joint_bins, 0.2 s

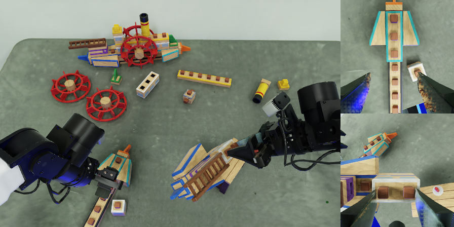R joints 7 76 67 -56 -46 -24, 277 -151 205, 18 73 -66, 68 -57 -45, 45. L joints -34 75 63 -62 -5 -14, 234 161 134, 24 -8 -97, -34 -94 0, 57. Camera 5 -8 708, 58 0 -81, 1 -100 0

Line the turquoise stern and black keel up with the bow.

128 128 127 128 128 127 0 130 132 116 144 128 130 166
